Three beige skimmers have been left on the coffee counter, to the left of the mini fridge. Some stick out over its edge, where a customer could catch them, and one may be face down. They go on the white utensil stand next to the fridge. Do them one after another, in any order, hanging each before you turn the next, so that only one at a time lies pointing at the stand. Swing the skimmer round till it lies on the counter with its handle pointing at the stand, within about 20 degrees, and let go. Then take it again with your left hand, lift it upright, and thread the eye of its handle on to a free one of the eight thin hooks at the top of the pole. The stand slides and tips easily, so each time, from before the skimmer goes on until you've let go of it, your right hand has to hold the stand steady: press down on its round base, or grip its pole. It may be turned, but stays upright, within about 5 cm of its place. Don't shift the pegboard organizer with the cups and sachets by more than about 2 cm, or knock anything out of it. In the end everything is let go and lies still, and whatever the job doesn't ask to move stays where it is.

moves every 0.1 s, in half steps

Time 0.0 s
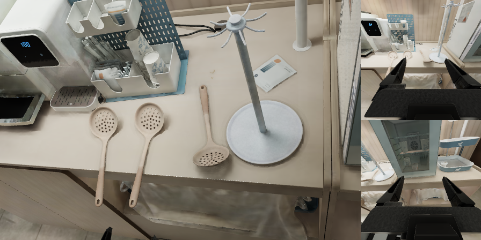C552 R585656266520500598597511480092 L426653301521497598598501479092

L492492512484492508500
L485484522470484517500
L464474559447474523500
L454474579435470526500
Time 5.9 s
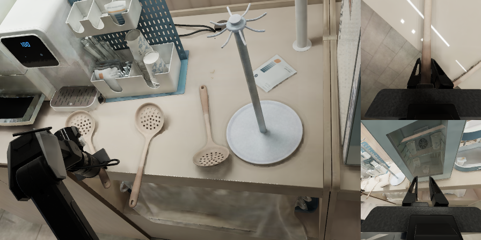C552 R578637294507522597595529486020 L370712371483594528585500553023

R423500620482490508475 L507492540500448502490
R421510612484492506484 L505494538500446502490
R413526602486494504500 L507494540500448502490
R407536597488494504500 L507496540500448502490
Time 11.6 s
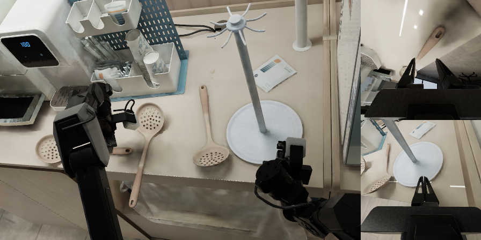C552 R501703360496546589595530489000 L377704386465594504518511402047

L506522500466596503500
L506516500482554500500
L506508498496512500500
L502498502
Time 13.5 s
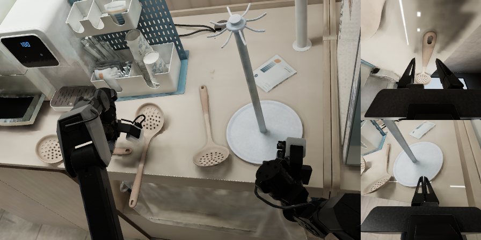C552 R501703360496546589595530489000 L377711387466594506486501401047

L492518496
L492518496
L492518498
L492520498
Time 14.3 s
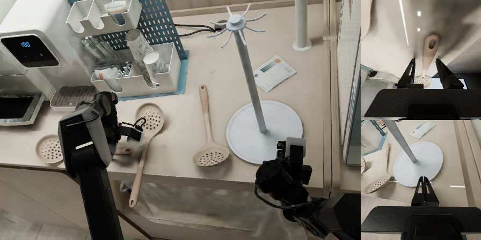C552 R501703360496546589595530489000 L376714388465593506486501401047

L500500500500500500500
L500500500
hold
hold
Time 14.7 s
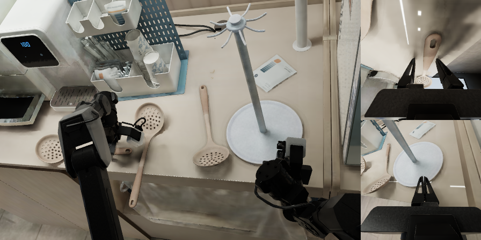C552 R501703360496546589595530489000 L375714388465593507486502401047

L500504498500500500460
L500504498500500500460
L500502498500500500466
L498502498500500500478
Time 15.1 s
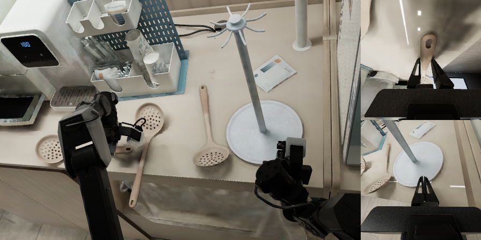C552 R501703360496546589595530489000 L375714388465593507486502401023

L498502500500500500478
L500502500500500500478
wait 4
R500504506 L500480494502496496490
R500510510 L500460488506494494490
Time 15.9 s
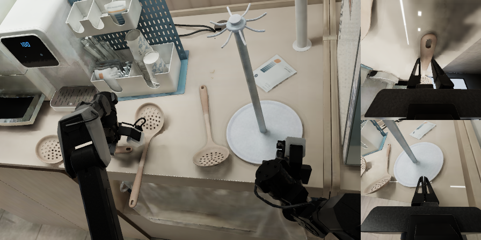C552 R500702361496546589595530489000 L376714387466594507486502401023

R501518520 L525436477516486488490
R503530526 L547420473524478483490
R503532526 L571414472528476481490
R503528522 L585420476530476481490
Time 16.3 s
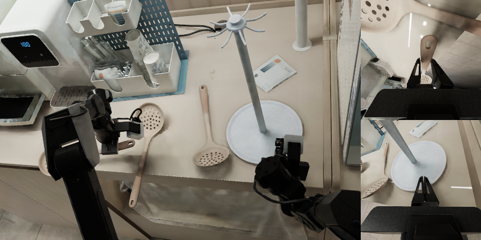C552 R500707365496546589595530489000 L386702382477596517505518402023

R502524512 L591428472530476481490
R504520506 L591430472530476481490
R504520500498500500500 L591428472530476481490
R506518498 L591426472530478481490
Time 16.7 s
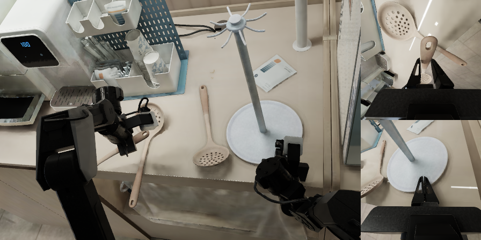C552 R500710366495546589595530489000 L404690377487594532528534410023

R508518496496500498500 L591428472530478481490
R512522494494500496500 L591430472529478479490
R514526490494500494500 L591430472529478479490
R518532488492500494500 L591430472530478481490
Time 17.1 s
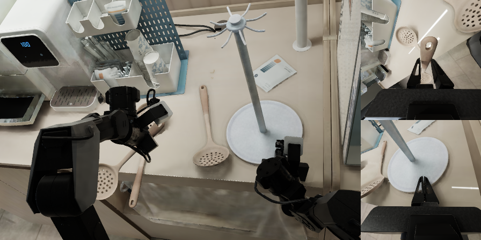C552 R500710366495546589595531490000 L421678372493588547550544425023

R520538485490500492500 L591428472532478481490
R522542483488502492500 L591428474532478481490
R523548479488502490500 L589426474532478481490
R525554477486502488500 L591426476531476479490
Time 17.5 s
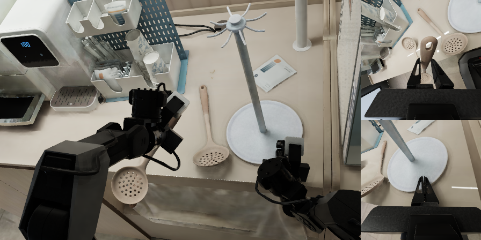C552 R500710366495546589595531490000 L438666367494578563570548447023

R523554479488502488500 L591424478531476479490
R523552479488500488500 L593422480533478479490
R521554479486500490500 L594420482533478479490
R521552479486502490500 L594418484533478477490
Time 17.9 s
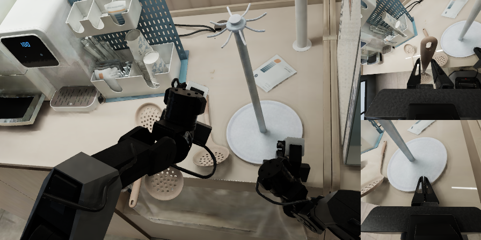C552 R501710365495545589595531490000 L455652363491564577585545473023

R521552479486502488500 L592418484533478477490
R522552481486500488500 L592418484531476479490
R522552481486500488500 L594420486531476479490
R522552481486500490500 L594420488531476477490
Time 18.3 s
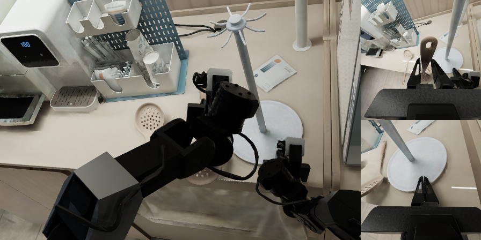C552 R501710365495545589595531490000 L472638361484547586594533500023

R522552481486502490500 L592420486531476477490
R522552481486502490500 L592418486531476477490
R522552481486500490500 L584432498528480481490
R522552481486500488500 L576446510524484483490
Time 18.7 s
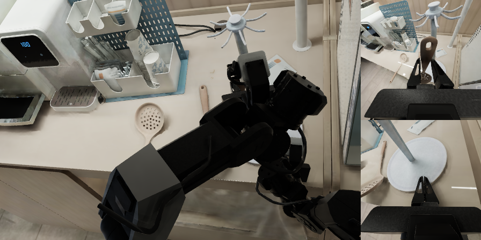C552 R501710365495546589595531490000 L488625359475533591596517520023

R522552481486500488500 L541474523514490490490
R522552481486502490500 L511494532506498496490
R522552481486502490500 L495496520
R522552481486500490500 L490488508
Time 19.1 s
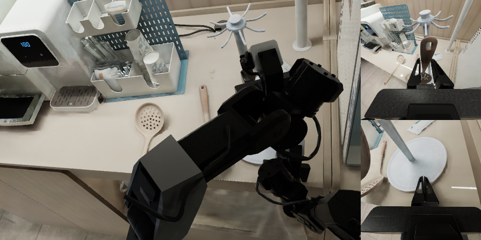C552 R501710365495546589595531490000 L492625364473531591596515523023

R522552481486500490500 L494488498
R520552481486500488500 L496488498
R522552481486500488500 L496488498
R522552481486502490500 L496492498
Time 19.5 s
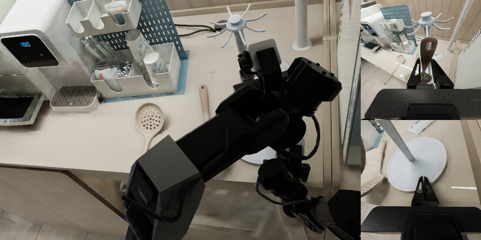C552 R501710365495546589595531490000 L491624364474531591596514523023

R520552481486502490500 L498494500
R522552481486500490500
R522552481488500490500
R522552481488500490500
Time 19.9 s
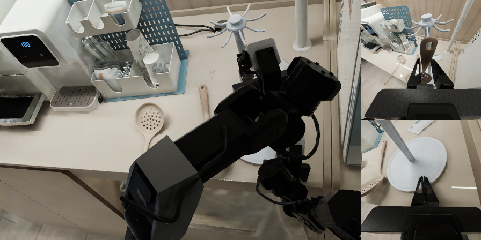C552 R501710365495546589595531490000 L491624364474530591596513523023

R520552481486500488500
R520554481486502488500
R522552481486502490500
R520552481488500490500
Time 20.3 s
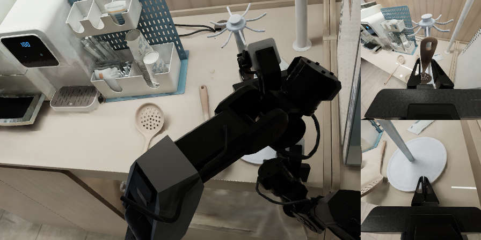C552 R501710365495546589595530490000 L491624364473530592596513523023

R520552481488500490500
R520552481488500490500 L498502504
R520552481486500490500 L498504510
R520554481486500490500 L496506514
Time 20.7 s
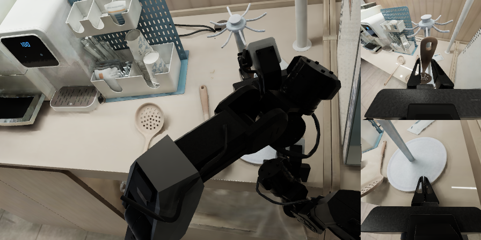C552 R501710365495546589595531490000 L491623365473530592596514523023

R520552481486502490500 L494508516
R520552481486500490500 L496508516
R520554481486500488500 L498506514
R520552481488500490500 L498508514
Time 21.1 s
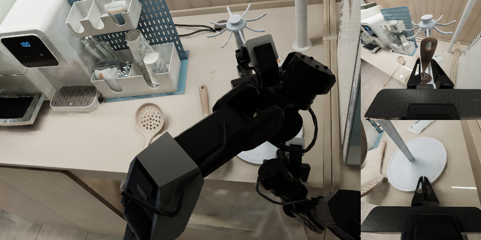C552 R501710365495546589595531490000 L490624367473530592596514524023

R522552481486500490500 L496508516
R520552481486500490500 L496508516
R520552481486500490500 L496508516
R520552481486500490500 L498508516
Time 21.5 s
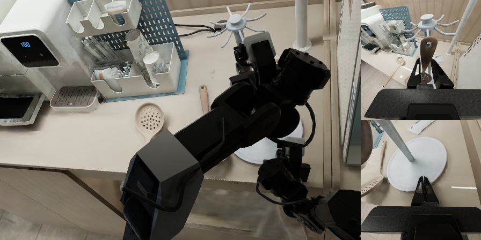C552 R501710365495546589595531490000 L490625370473530592596514524023

R520552481486500490500 L496510516
R520552481486500488500 L500510516500500492490
R522552481486500488500 L504510514502500486490
R520552481486500490500 L506508512504500482490
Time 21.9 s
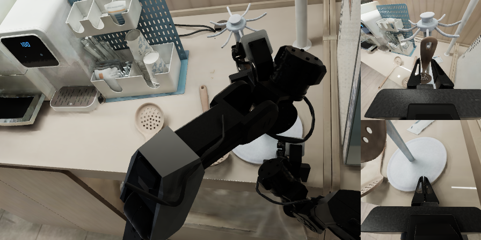C552 R501710365495546589595531490000 L490627373475530592597508524023

R520552481486502490500 L506508512505500480490
R522552481486502490500 L504504508504500486490
R520552481488500490500 L500500502502500494490
R520552481488500490500
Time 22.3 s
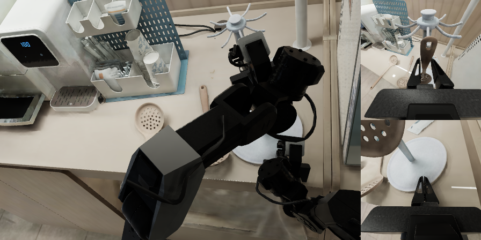C552 R501710365495546589595531490000 L491628374476530592597502524023

R522552481488500490500
R520552481486500490500
R520552481486500490500
R520552481486500488500
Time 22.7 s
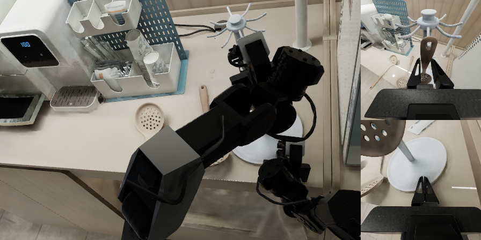C552 R501710365495545589595531490000 L491628374477530592597501524023

R520552481486500488500
R520552481486500490500
R520552481486502490500
R520554481486502490500 L500500502500500498519
R520552481486500490500 L500500502500500498519
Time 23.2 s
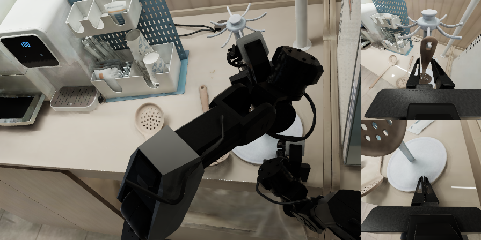C552 R501710365495546589595531490000 L491627374477530592597500524032

R520552481488500490500 L500500500500500500516
R520552481488500490500 L502504500
R520554481486500490500 L502504500
R520554481486500490500 L502504498
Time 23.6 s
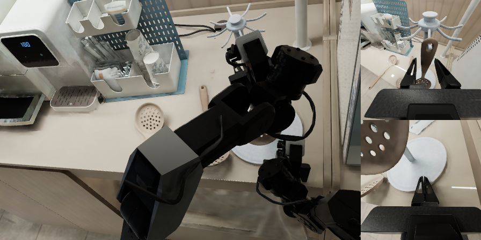C552 R501710365495546589595531490000 L491627374477530593597500524041

R520552481486500490500
R520552481486500488500 L507502474
R520552481486500488500 L513502450
R520552481486500490500 L496506434492502508500
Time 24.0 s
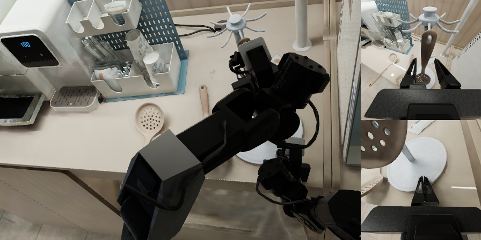C552 R501710365495546589595531490000 L492628368477531592597500524041

R520552481488500490500 L472508435486502512500
R520552481488500490500 L419514470474498519500
R520552481486500490500 L384522501467496525500
R520552481486500490500 L358530514463494525500
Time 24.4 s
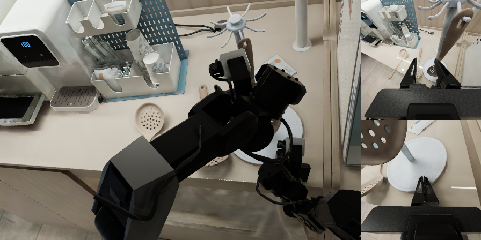C552 R501710365495546589595531490000 L477632364472544585596517522041

R520552481486500490500 L358536508461494523500
R520552481486500490500 L362542496459496521500
R520552481486500490500 L366548490456496517500
R520552481486500488500 L367560482452496513500
